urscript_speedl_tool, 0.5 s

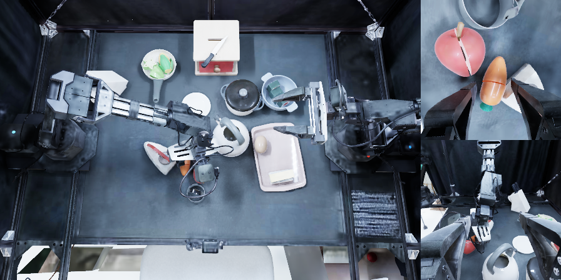R 165 762 286, -100 1 1, 1 -2 100, 64. L -72 1021 221, -24 94 -25, -91 -31 -27, 47. Camera 1058, 0 96 28, 100 0 0

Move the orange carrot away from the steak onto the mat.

speedl(in_tool([0.000, 0.000, 0.000, 0.00, 0.00, 0.00]), a=5) # right
rq_move(0) # right
speedl(in_tool([0.000, 0.000, 0.002, 0.00, 0.00, 0.00]), a=5) # left
rq_move(73) # left
